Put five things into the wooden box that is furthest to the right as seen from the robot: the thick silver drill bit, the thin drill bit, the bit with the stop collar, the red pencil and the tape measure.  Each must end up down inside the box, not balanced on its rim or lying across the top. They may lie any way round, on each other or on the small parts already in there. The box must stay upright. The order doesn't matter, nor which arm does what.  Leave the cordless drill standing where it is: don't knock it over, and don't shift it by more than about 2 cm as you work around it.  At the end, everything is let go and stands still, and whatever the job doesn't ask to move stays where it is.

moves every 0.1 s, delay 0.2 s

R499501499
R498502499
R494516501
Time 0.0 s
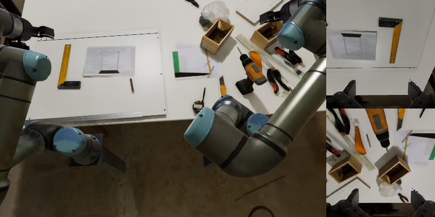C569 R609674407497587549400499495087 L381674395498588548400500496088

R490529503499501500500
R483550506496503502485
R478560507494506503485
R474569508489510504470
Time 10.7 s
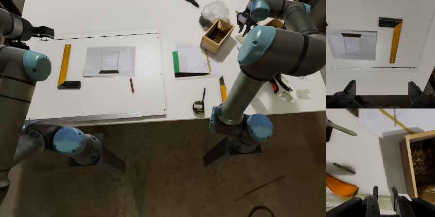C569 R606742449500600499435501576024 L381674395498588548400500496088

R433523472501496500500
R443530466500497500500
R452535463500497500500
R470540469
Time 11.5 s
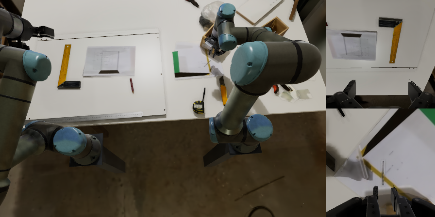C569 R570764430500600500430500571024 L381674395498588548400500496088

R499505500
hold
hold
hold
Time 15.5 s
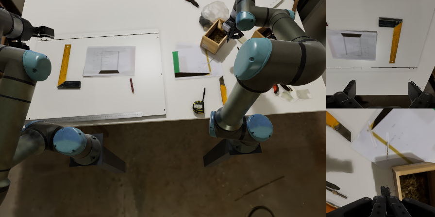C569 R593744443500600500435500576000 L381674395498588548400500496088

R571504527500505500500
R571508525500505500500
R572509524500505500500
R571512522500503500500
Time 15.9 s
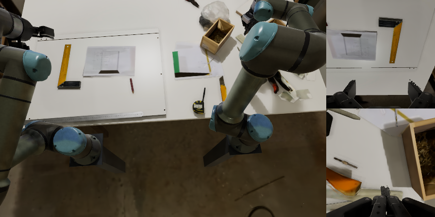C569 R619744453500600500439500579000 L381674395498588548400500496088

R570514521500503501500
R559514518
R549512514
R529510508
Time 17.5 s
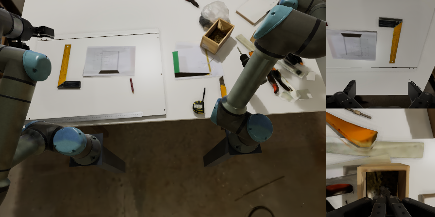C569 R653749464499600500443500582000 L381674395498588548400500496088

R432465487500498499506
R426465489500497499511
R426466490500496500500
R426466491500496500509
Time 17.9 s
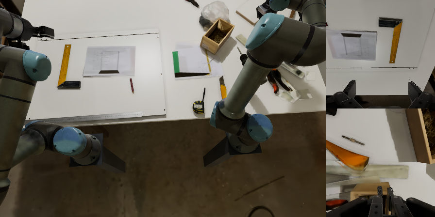C569 R632738459500600500441500581009 L381674395498588548400500496088

R426466490500496500505
R426467487500496500512
R426468484500496500508
R434478478500496500508
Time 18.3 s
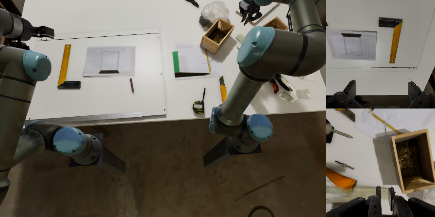C569 R605726455500600499437501578016 L381674395498588548400500496088

R443487473501497500500
R460509469
R471524468501498500500
R484549471500497500500
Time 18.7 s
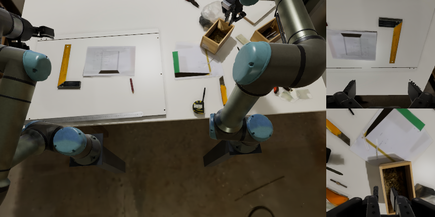C569 R582719447500600500434500575024 L381674395498588548400500496088

R489564473500496500500
R496577481500497500500
R498580486500497500500
R500573492
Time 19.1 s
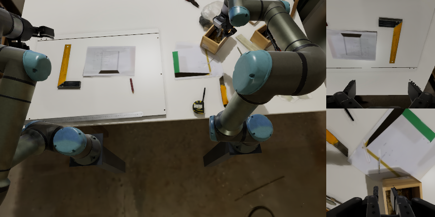C569 R576737437500600500431500573024 L381674395498588548400500496088

R500565494
R500544498
R500530499
R500512500
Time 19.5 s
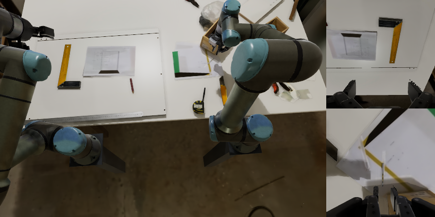C569 R576762434500600500430500571024 L381674395498588548400500496088

R500506499
hold
hold
hold
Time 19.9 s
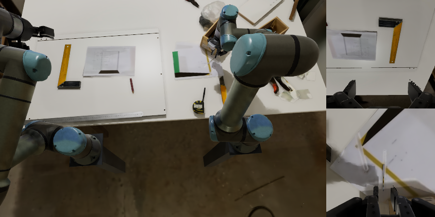C569 R576768434500600500430500571024 L381674395498588548400500496088

hold
R497505497
R494509493
R491516491
R491519492
R494518495
R497514498
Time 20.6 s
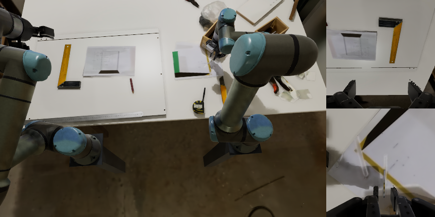C569 R574771432500600500430500571024 L381674395498588548400500496088

R499510499
R499508500
R500505499
R500504500
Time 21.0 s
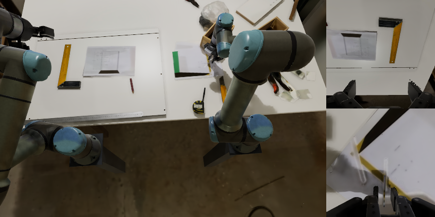C569 R573776431500600500430500571024 L381674395498588548400500496088

R500503500
R500502500
hold
hold
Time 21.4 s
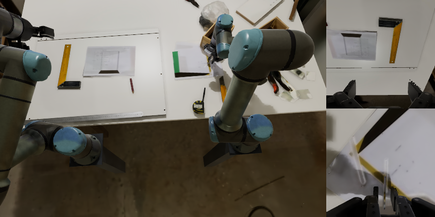C569 R573778431500600500430500571024 L381674395498588548400500496088

R500500500500501500476
R500500500500500500476
R500500500500500500476
R500500500500500500490
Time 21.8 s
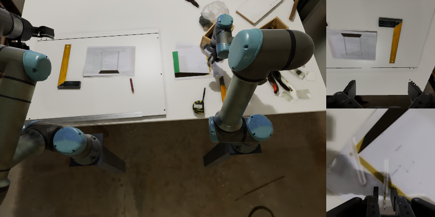C569 R573778431500600500430500571017 L381674395498588548400500496088

hold
hold
R500493500
R500486500
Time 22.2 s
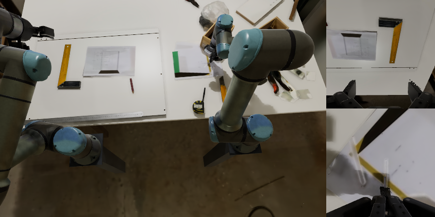C569 R573778431500600500430500572002 L381674395498588548400500496088

R501465501
R501451501
R505441503
R508443505500501500498
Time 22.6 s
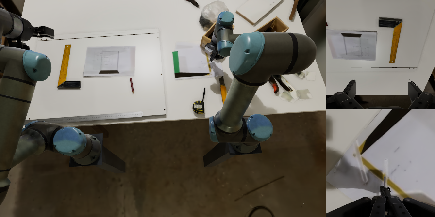C569 R573771430500600499430500572002 L381674395498588548400500496088

R521450515500502500498
R531456522500503500498
R549468530500504500498
R559474532500504500498
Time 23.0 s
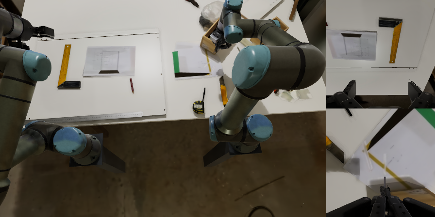C569 R577751434500600499431501573002 L381674395498588548400500496088

R568485532500505500498
R570491530500505500498
R572499528500505500498
R572502528500504500498
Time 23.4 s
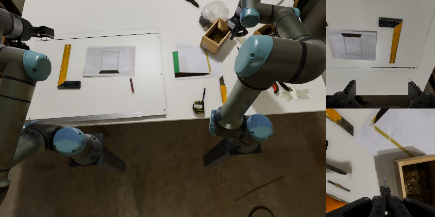C569 R599743445500600499435500576002 L381674395498588548400500496088

R572507526500504500498
R572509525500504500498
R571513523500504500498
R571515523
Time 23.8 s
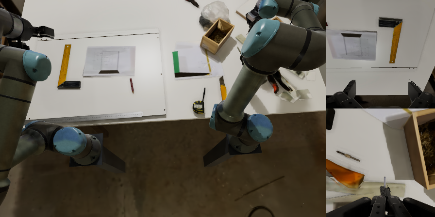C569 R625744455500600500440500580002 L381674395498588548400500496088

R560516519
R549515516
R529512509
R517509505
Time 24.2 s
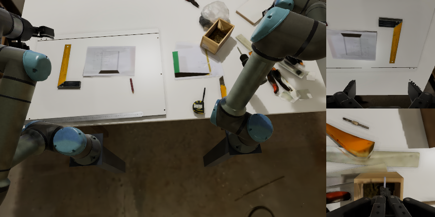C569 R649749463500600500442500581002 L381674395498588548400500496088

R506505501
R503502501
hold
hold
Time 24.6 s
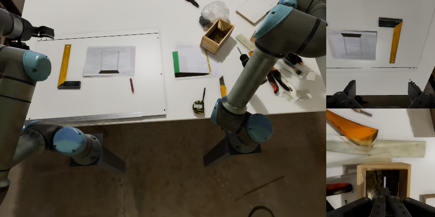C569 R655752464500600500442500581002 L381674395498588548400500496088

hold
R500506501500501500498
R500513501
R500528500
R500539499
R499540499
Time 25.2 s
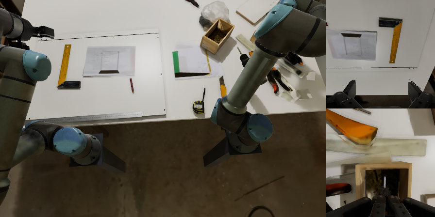C569 R655755465500600500443500582002 L381674395498588548400500496088

R500533499
R500522499
R500515500
R500508500500500500514
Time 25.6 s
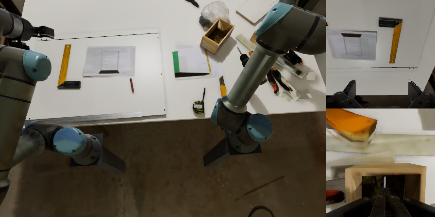C569 R655768465500600500443500582002 L381674395498588548400500496088

R499506500500500500506
R499503499500500500506
hold
hold
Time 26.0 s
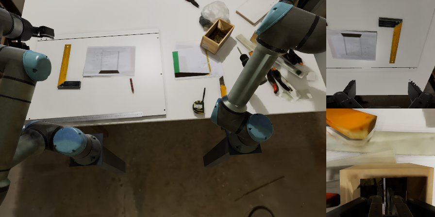C569 R655771465500600500443500582011 L381674395498588548400500496088

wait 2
R500493500
R500486500
R500466500
R500452501
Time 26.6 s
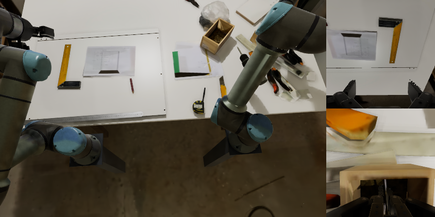C569 R655770464500600499443500582008 L381674395498588548400500496088

R496449496500496500500
R491456491500493500500
R479470479500481500505
R471479471501473500505
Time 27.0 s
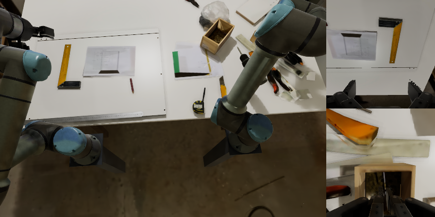C569 R654755464500600499441500581008 L381674395498588548400500496088

R466496462500463500518
R467504460501460500513
R468518459500457500512
R470523459501456500500
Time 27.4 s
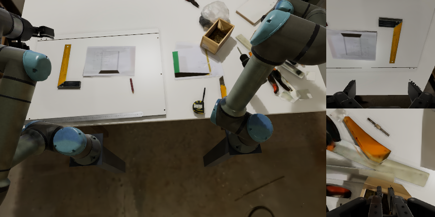C569 R644749453500600499416500555019 L381674395498588548400500496088

R470529460500457500500
R471529460500457500500
R473529465500468500500
R476527468500478500500
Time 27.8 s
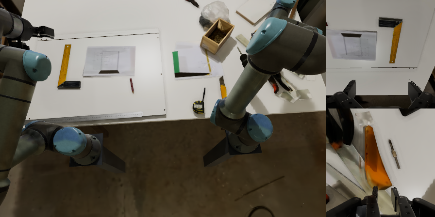C569 R633758437500600500400500503026 L381674395498588548400500496088

R484520480501490500500
R490514488500495500500
R497506497
R498503498
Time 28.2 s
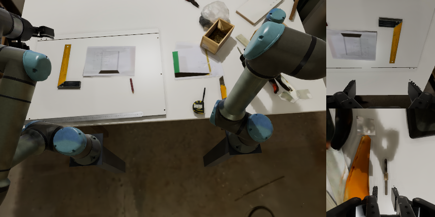C569 R626767427500600500403500476026 L381674395498588548400500496088

hold
hold
R501504495
R501508491
R502514488501499500500
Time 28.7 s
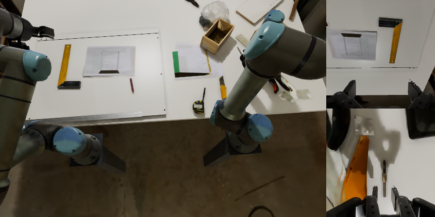C569 R625769426500600499403500476026 L381674395498588548400500496088

R502517489501498500500
R502517493
R501514497
R501509500
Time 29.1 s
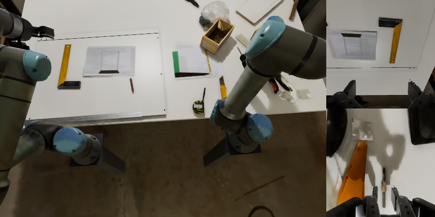C569 R626774422500600500403500475026 L381674395498588548400500496088

R500507499
R500505500
R500504500
R500503500
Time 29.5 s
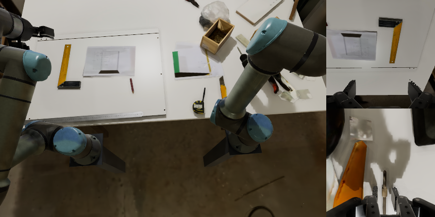C569 R626777422500600500403500474026 L381674395498588548400500496088

hold
hold
hold
R500500500500500500474
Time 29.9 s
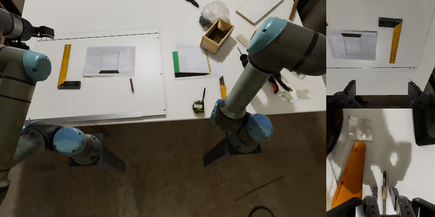C569 R626778422500600500403500474026 L381674395498588548400500496088

R500500500500499500474
R500500500500500500474
R500500500500500500488
R500500500500500500490
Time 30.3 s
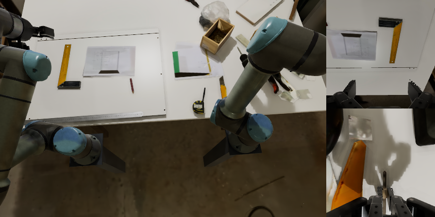C569 R626778422500600500403500474010 L381674395498588548400500496088

R500500500500500500490
R500500500500500500490
R500493500
R500487500
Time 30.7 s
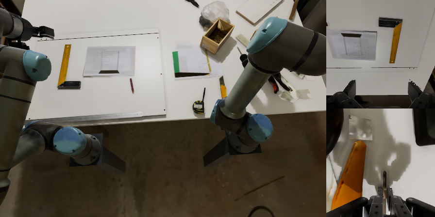C569 R626778422500600500403500474009 L381674395498588548400500496088

R502480502
R504479504
R511472512500502499490
R517465519500505500490
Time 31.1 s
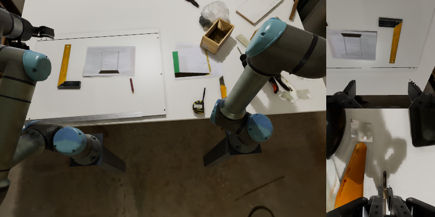C569 R626774422500600500403500474009 L381674395498588548400500496088

R525455529500517500490
R528451534500526500490
R530451540500534499490
R531456540500536499490
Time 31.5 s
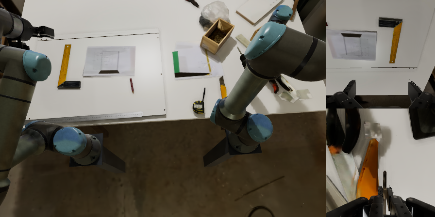C569 R632761429500600500401499486009 L381674395498588548400500496088

R533464543500538500490
R534469546500538500490
R537481550500538500490
R539491550500538500490
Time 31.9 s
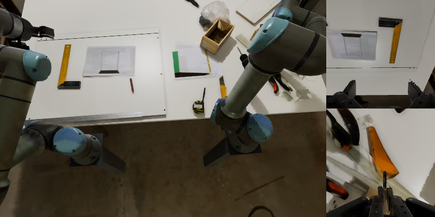C569 R644745445500600500405500532009 L381674395498588548400500496088

R542507549500535500490
R543515549500533500490
R537522541500522500490
R532522533500513500490
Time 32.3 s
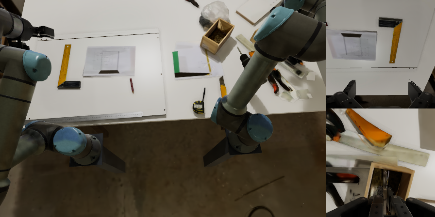C569 R658743463500600500430500571009 L381674395498588548400500496088

R519519518500504500490
R511514511
R503506503
R502502502
